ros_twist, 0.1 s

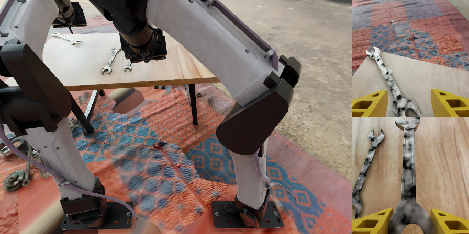R 334 66 344, 73 -1 -69, 8 -99 10, 34. L 525 361 373, 79 41 -46, 43 -90 -6, 41. Camera -88 -3 554, 66 -1 -75, -1 -100 1

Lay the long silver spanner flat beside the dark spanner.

right_twist: {linear: {x: -0.003, y: 0.001, z: -0.009}, angular: {x: 0.03, y: 0.00, z: -0.07}}
right_gripper: {position: 0.000}
left_twist: {linear: {x: 0.053, y: 0.076, z: -0.056}, angular: {x: -0.21, y: -0.11, z: 0.75}}
left_gripper: {position: 0.042}
